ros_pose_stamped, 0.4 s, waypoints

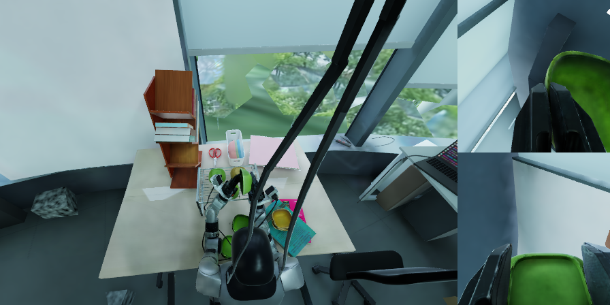R 302 -42 414, 52 14 84, 85 4 -53, 48. L 335 8 382, 25 -53 81, -81 34 47, 2. Camera -115 66 1021, 67 -3 -74, -6 -100 -1
right_pose: {position: {x: 0.3024, y: -0.0418, z: 0.4139}, orientation: {x: -0.235, y: 0.151, z: -0.650, w: 0.707}}
right_gripper: {position: 0.0482}
left_pose: {position: {x: 0.3353, y: 0.0084, z: 0.3824}, orientation: {x: 0.307, y: -0.031, z: 0.485, w: 0.819}}
left_gripper: {position: 0.0016}

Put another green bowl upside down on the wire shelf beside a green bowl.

right_pose: {position: {x: 0.3017, y: -0.0390, z: 0.4156}, orientation: {x: -0.239, y: 0.143, z: -0.646, w: 0.711}}
right_gripper: {position: 0.0039}
left_pose: {position: {x: 0.3348, y: 0.0085, z: 0.3813}, orientation: {x: 0.315, y: -0.035, z: 0.481, w: 0.817}}
left_gripper: {position: 0.0000}
